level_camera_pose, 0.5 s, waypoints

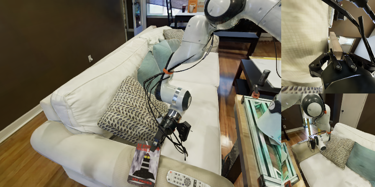R 30 584 388, -55 16 -82, -3 -98 -17, 30. Camera 961, -2 58 82, 100 4 0
R507646347445516418497402483030

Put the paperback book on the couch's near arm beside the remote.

R508645347445516418495402483064
